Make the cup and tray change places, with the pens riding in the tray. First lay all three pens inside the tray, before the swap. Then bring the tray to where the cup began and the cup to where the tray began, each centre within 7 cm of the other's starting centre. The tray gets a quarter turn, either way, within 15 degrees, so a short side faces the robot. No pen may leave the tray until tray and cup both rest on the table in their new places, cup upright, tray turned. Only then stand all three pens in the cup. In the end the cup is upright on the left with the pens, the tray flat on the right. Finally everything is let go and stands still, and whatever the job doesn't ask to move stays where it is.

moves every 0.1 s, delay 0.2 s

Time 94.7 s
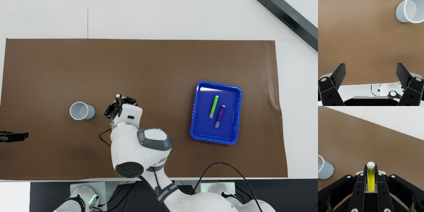C584 R456664273472569567590496543016e560588162 L364656235500600500600500492086e404579122

R402476491516491507490 L499500504
R407481491513493506490 L499500504
R412485493511495505490 L499500504
R424490495508497504490 L499500503
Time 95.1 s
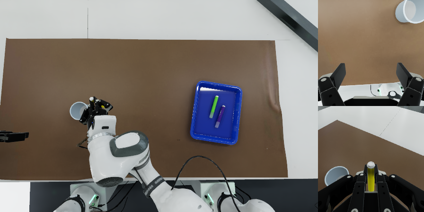C584 R430659270460556573585494552016e549596164 L364656236500600500600500492086e404579123

R433492496505499504490 L499500503
R445493496503500504490 L500500502
R454492498502500503490
R465491500
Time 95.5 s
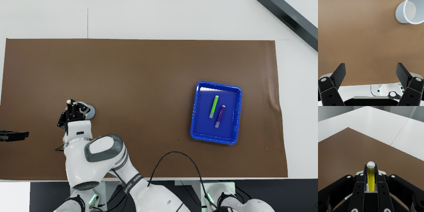C584 R409660268455550574583492555016e537608166 L364656236500600500600500492086e404579123

R471490501
R481489501
R488488501
R493487500
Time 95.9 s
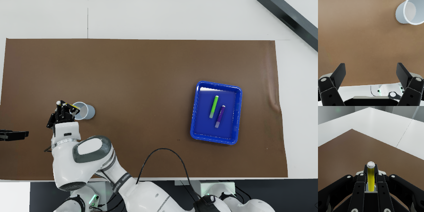C584 R399661267455549575583493555016e531617168 L364656237500600500600500492086e404579123

R497487499
R498487498
R498487497
R499489497
